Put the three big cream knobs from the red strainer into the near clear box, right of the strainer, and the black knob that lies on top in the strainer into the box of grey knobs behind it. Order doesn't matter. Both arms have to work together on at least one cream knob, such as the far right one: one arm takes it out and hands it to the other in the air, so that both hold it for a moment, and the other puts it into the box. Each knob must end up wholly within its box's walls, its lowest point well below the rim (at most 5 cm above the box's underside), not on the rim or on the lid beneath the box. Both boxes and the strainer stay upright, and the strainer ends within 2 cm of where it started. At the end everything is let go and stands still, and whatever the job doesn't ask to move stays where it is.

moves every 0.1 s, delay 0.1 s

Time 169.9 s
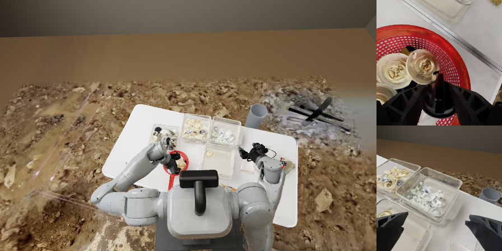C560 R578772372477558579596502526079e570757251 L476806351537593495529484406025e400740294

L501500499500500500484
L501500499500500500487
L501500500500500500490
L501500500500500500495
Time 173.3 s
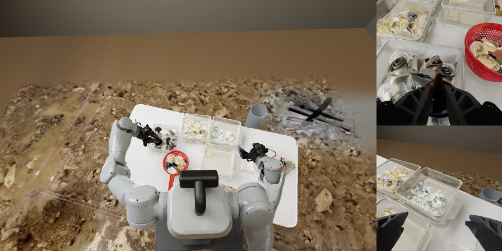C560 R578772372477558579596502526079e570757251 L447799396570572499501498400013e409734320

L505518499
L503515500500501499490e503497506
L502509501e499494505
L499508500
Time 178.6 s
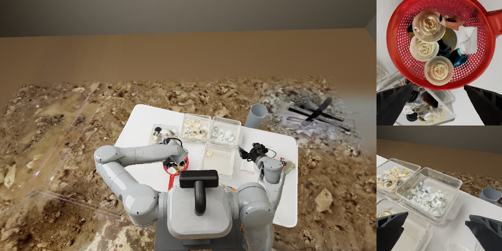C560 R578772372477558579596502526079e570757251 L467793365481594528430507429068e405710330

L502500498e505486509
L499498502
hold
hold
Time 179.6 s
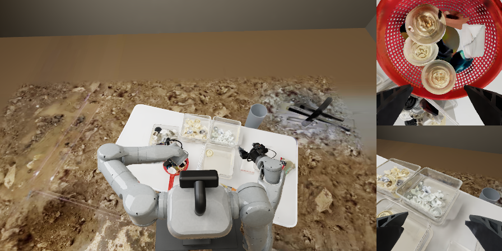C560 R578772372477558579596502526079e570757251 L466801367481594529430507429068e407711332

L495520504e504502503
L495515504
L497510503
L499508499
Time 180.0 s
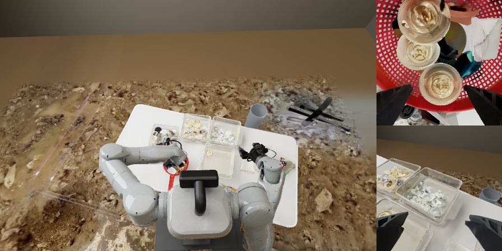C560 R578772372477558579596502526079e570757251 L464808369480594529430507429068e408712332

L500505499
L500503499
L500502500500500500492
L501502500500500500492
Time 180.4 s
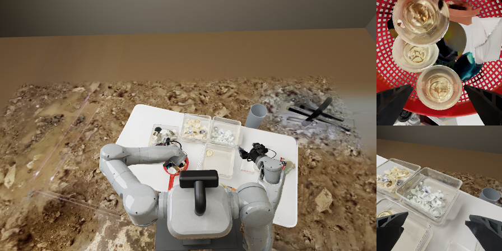C560 R578772372477558579596502526079e570757251 L464809369480594529430507429066e409713332

L501502499500500500484
L501501499500500500484
L500501499500500500484
L500501499500500500492
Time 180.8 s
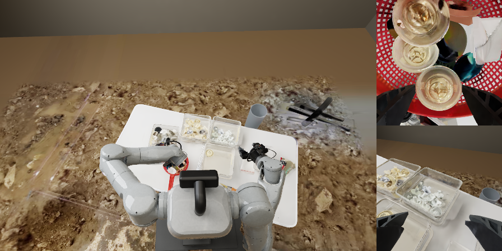C560 R578772372477558579596502526079e570757251 L464809369480594529430507429057e409713332

L500501500500500500492
L501493499500500500492
L502486498
L503476498
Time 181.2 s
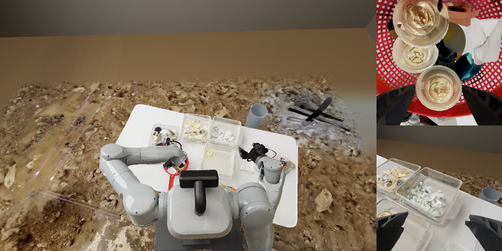C560 R578772372477558579596502526079e570757251 L465807368480594529429507430057e408712332

L502470499
L504467499e497477504
L504467499e499476504
L501479501
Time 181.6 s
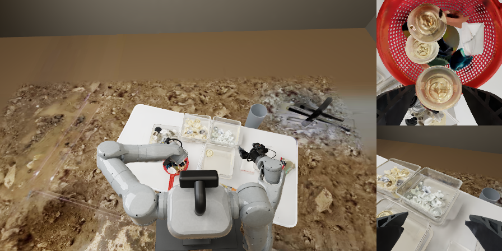C560 R578772372477558579596502526079e570757251 L466795367480594528430507429057e407706333

L500492502
L499498501
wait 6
L504494501502503493490
L509488501504507486490
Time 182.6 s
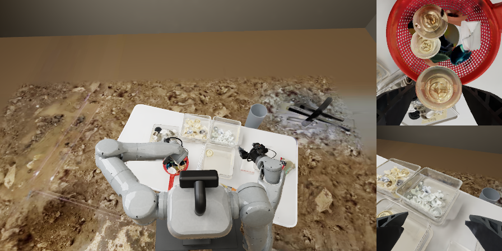C560 R578772372477558579596502526079e570757251 L467792367484594530429511431057e405703331

L510486500504508484490
L511486499504508484490
R489499501501492502500 L511486500504507484490
R478499501503485504500 L511487500504507483490
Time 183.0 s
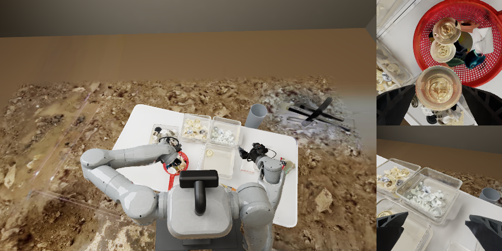C560 R576771372473557578595503531079e571757251 L472786368510593536426532440057e394703319

R476499502503483505500 L513489501505508483490
R475500502503482505500 L512490500505507484490
R475499503503482504500 L513492499504507484490
R475499503503482504500 L513493500504508484490
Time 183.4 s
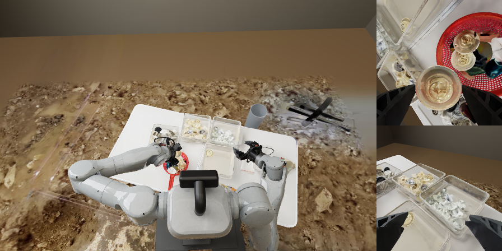C560 R565771373450550571584507554079e578756255 L478781368537584539430553452057e388702307

R474498503503482505500 L513494501504507484490
R475499503503482505500 L513495501504507485490
R475498503503482505500 L515497501504507485490
R475498503503482505500 L515499501504507484490
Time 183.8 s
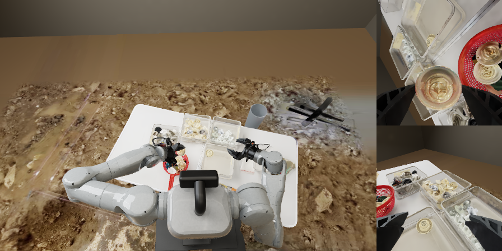C560 R554770374429543557566510575079e584756262 L485778369560570539441572464057e385702301

R474498503504482505500 L515501500503508484490
R474498503504482505500 L514502500503508485490
R475498503503482505500e518493529 L516501501504507485490
R475498503503482504500e520490531 L517501500504507484490e505516508
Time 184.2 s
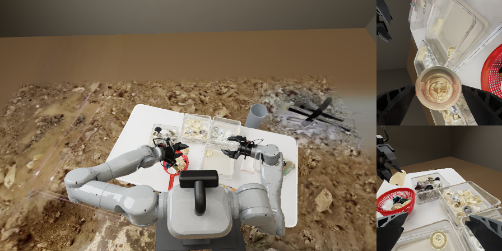C560 R543769375414533538543509590079e589756273 L492776370579550535456586474057e386706302

R476501501503482503500 L517501499504508484490e507518510
R474500500503482505500 L517500501504508484490
R475500500503482505500e508492535 L517500501504508485490
R475500500503482505500e508490536 L517500501504508485490
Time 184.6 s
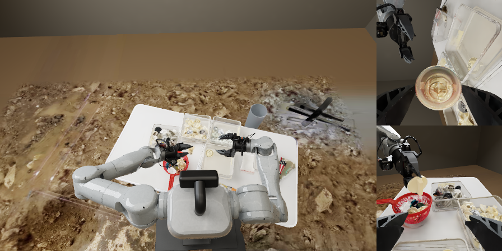C560 R532769374405525515518507598079e592753286 L499774370592528528476596484057e390712307

R479503498503484503500 L516500501503507486490
R481502499503486503500 L513502501502506488490
R483501499502489504500e500493525 L511501500502505490490
R490500501501494502500e508489516 L506502500501503495490
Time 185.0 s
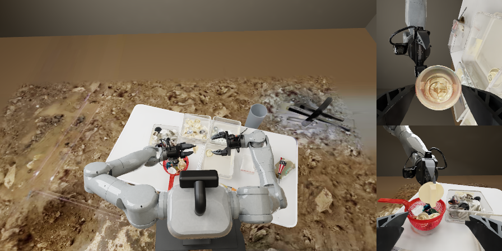C560 R524769373402520497497503600079e593751297 L505773370598509520493599490057e395718313

R495503499501495500500 L506502500501502496490
R494501499501494501500 L506500500501503495490
R492501499501495502500 L507500498501503495490
R493500500501496502500e506490512 L505500499501502496490
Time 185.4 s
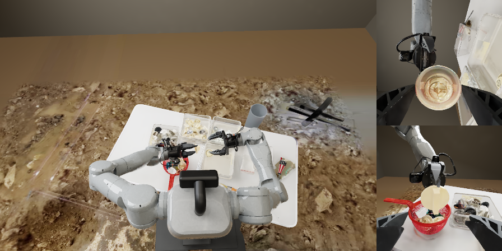C560 R522770373402519490490501599079e594749302 L507773371599503517499600492057e398721316

R494500499501496501500e510487512 L505501499501502496490
R497503499501496499500 L505501499501502496490
R495501499501496500500 L505501499500502497490
R495501499500496501500 L505500499500502497490
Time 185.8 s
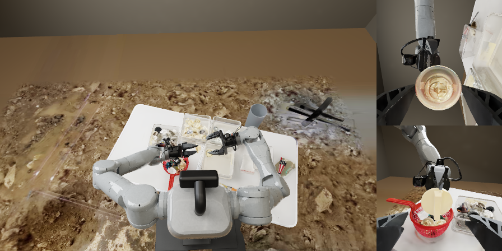C560 R520771372403518485484500599079e595746306 L508773371599498515503600493057e400724318

R496500500e504492509 L503500499e504507499
R498500501e507492505 L502501498e502506498
R502502500
hold
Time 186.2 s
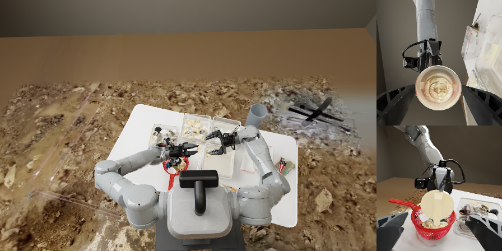C560 R519771372403517482482500598079e596745308 L509772371599496514505600494057e401725318

hold
hold
hold
hold
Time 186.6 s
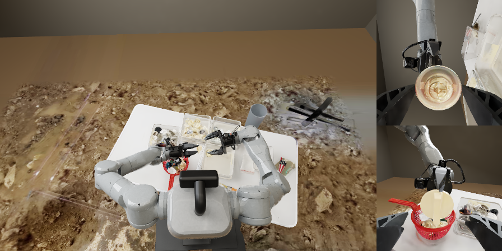C560 R519771372403517482482500598079e596745308 L509773370599496514505600493057e401725318

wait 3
R488501498
R479503495
R476504492
R484503494e503496503
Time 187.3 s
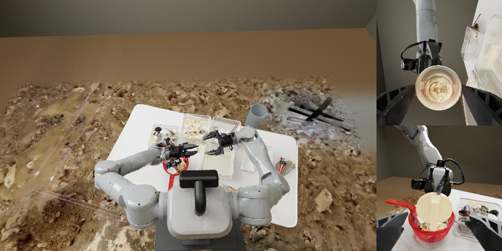C560 R513772371403518483483500599079e595745308 L509773370599496514505600493057e401725318

R487502495e506493504
R489503496
R488502496
R490501497
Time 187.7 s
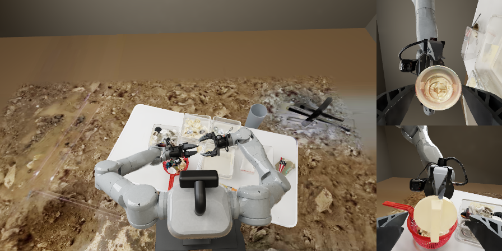C560 R509773370403517483483500599079e596744309 L509773370599496514505600493057e401725318

R491500497
R492501497e503495504
R492501497e504494505
R495501497
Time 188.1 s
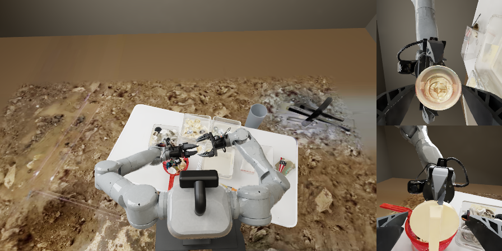C560 R506773370403517483483500598079e596744309 L509773370599496514505600493057e401725318

R494500498
R495500498
R497500499500500500492
R498500499500499500492
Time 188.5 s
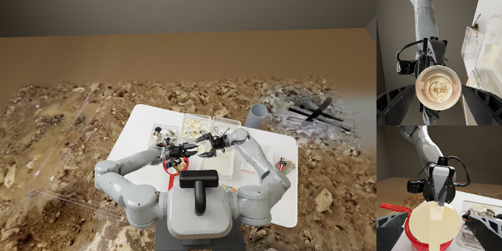C560 R504773370403517483483500599076e596743310 L509773370599496514505600493057e401725318

R498500499500499500484
R498500499500500500484
R498500499500500500484
R499500500500500500484
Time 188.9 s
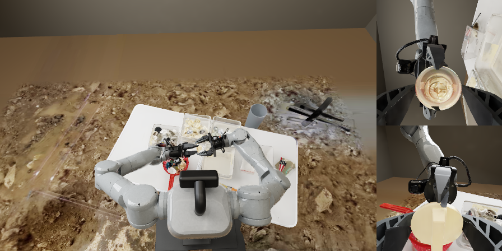C560 R504774369403517482482500598059e596743310 L509773371599496514505600493057e401725318

R499500500500500500484
R499500500500500500492
R499500500500500500492
R500500500500500500492
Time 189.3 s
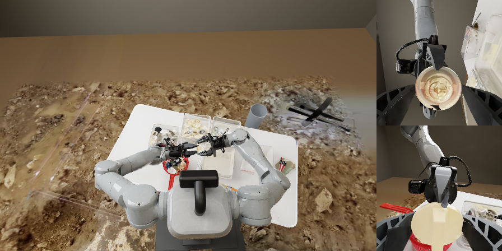C560 R504774369403518482482500598058e596743310 L509773371599496514505600493057e401725318

hold
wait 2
L500500500500501500514
L500500500500501500509
L500500501500500500506
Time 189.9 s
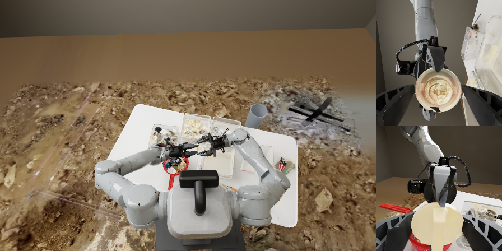C560 R504773369403517483482500598058e596743310 L509773370599496512505600493067e401725318

L498500503
L498500503
L498500502
R506499501 L489500500
R512498502 L479501498
R524505503501503493490 L481505497496497506500
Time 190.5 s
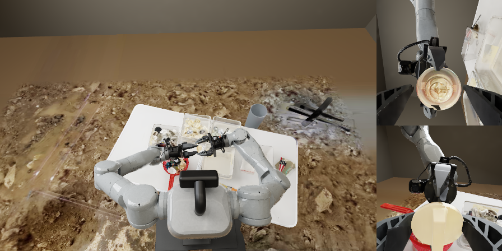C560 R506773369403517482482500598058e597742309 L506772370599495513506600493067e399724316

R532512502502505486490 L488509496492494511500
R525510500502504489490 L495502495494496507500
R524510499501503489490 L496502494494496508500
R529514498501504485490e522480490 L494506495491494511500
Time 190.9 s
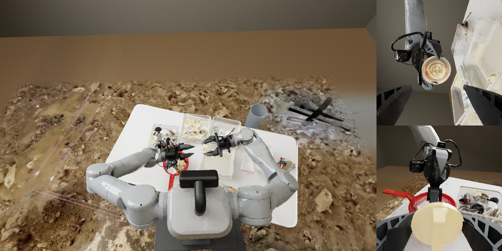C560 R516777370406533488488501599058e604737306 L502776369597511521492598483067e394719311

R524510499502504488490e518482492 L495503495494496508500
R524510498502503488490 L496502494494496508500
R530513498501504485490 L493506495491494511500
R524510499501503489490 L495502495494496507500
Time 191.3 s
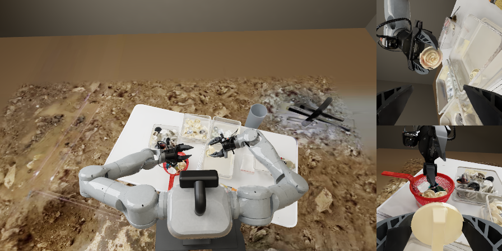C560 R527782370414552495494501600058e611731302 L499779368592528526479593471067e390714307

R524510498501503489490 L496502495495496508500
R530513498501505485490 L493507494491494512500
R524510499501504488490 L496502495494496508500
R523510498502503488490 L496501496494496507500
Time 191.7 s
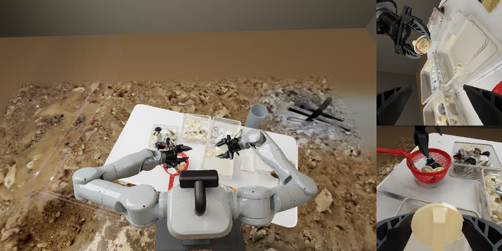C560 R537786369424565500500500600058e615725299 L496780366586542529470587462067e388711304

R530514498502504485490 L493506495492493511500
R524509498501503489490 L496502496495495508500
R522512498501504488490 L497502495494496508500
R527517498501505484490 L492507496491494512500
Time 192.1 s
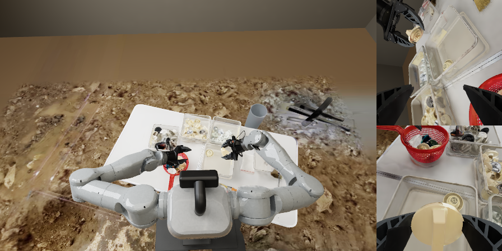C560 R547791370438578506506498600058e618721297 L493784364576557531462578450067e387709303

R524524497501505482490 L492505495490493513500e500501500
R517528499502505482490 L493504495490493513500e502503503
R505532499502505483490 L495505494490493512500
R497534500502505484490e486525507 L496505493490493512500
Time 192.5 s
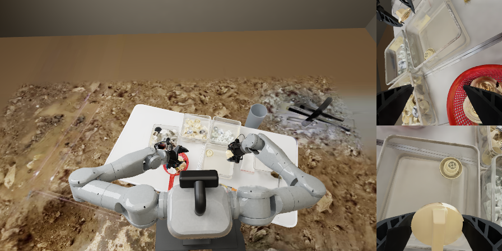C560 R557803370462592512514493599058e618721297 L489787362559576528455560434067e388709304

R492523498501502491490e489520505 L498502496494496508500
R491523497499501496490 L499501498496497506500
R498527501500502495490 L496504497494496508500
R496527500500501495490 L498503496494497508500
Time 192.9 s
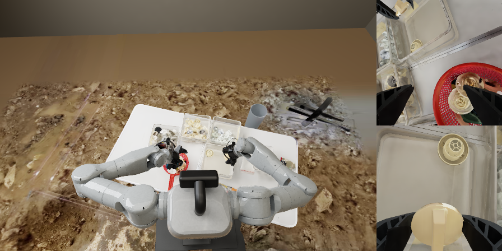C560 R555813370473595514516490598058e614728299 L486789361546585525453547426067e389709308

R497517499500501497490 L501501499497498504500
R497513500 L498503498495496507500
R499513501 L494507496491494511500
R499511499 L498503498494496507500
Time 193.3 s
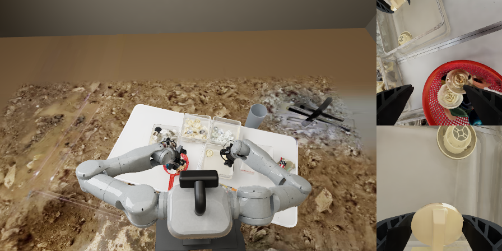C560 R554819370476596514517490598058e611731300 L484791359534592519453534419067e392710314

R499507498 L497503499495496507500
R499505499 L495506496493495509500
R499505499 L498505497494496508500
R500504499 L498503499497498505500
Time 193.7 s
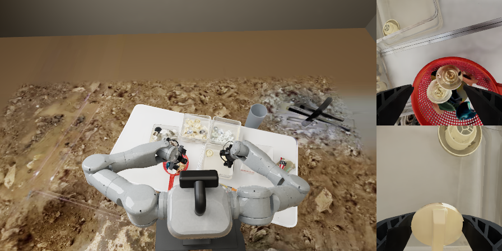C560 R554821370476596514517490598058e610732300 L483793358523596514455523414067e397711320

R500502499500499500514 L498503499497499504500
R500502499500499500511 L497504497496498505500
R500501499500500500507 L498504498495497506500
L498504497495497506500
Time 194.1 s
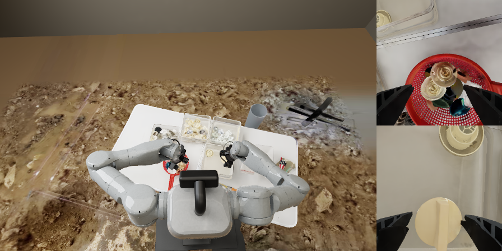C560 R554821370476596514517490598068e610733300 L481794357515598509456515411067e400711324

L498503499496497505500e508505508
L499502499498498503500e504505503
hold
hold
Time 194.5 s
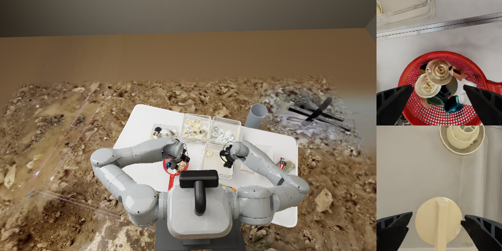C560 R554822370476596514517490598068e611732300 L481795357510599506459510409067e402713326

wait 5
R501492500 L501515501
R501483499 L503530502
R502484501 L502528499
R503476502 L501519498
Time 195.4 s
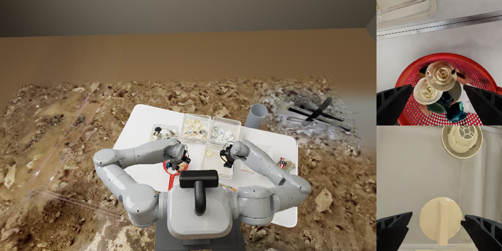C560 R554817369476596514517490598068e612730299 L482803358510599506459510409067e404716327

R504467500500501501500 L501515500
R505461502 L501517500
R504475502 L500512500
R504475502501502504500 L500509499
